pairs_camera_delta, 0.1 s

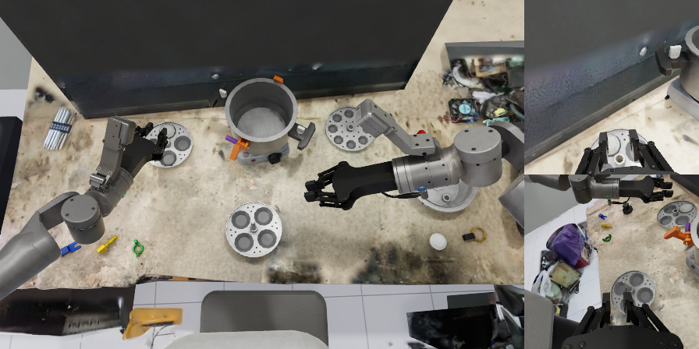R 84 28 638, -90 20 39, 14 -71 69, 16. L -231 -97 818, 32 -70 64, 93 36 -7, 27. Camera 849, 0 -34 -94

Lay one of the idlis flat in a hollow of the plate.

R: position x=+0 y=+0 z=+0 rotation rx=+0.0 ry=+0.1 rz=+0.0 grip=+1 | L: position x=-8 y=+37 z=+56 rotation rx=-8.5 ry=-1.2 rz=-4.9 grip=-1
